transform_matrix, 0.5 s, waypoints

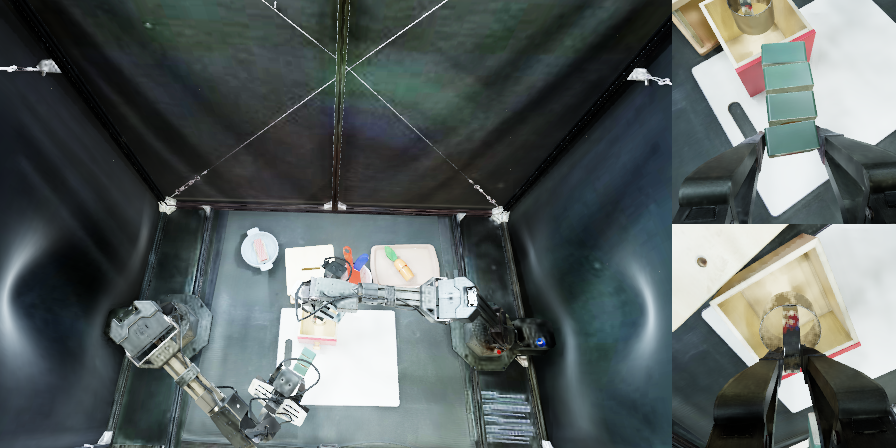R 30 39 152, 1 -2 -100, -50 -86 1, 11. L -142 94 151, 62 -35 -70, -50 -86 -1, 36. Camera -214 10 1241, 43 -1 -90, 2 -100 2
right matrix: 0.863 -0.505 0.008 0.030 -0.505 -0.863 -0.019 0.039 0.016 0.013 -1.000 0.152; gripper: 0.011
left matrix: 0.601 -0.503 0.621 -0.142 -0.360 -0.864 -0.351 0.094 0.713 -0.013 -0.701 0.151; gripper: 0.036

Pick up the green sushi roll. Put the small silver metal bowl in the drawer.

right matrix: 0.867 -0.498 0.007 0.031 -0.498 -0.867 0.006 0.040 0.003 -0.009 -1.000 0.128; gripper: 0.000
left matrix: 0.601 -0.503 0.621 -0.141 -0.360 -0.864 -0.351 0.093 0.713 -0.012 -0.701 0.151; gripper: 0.000
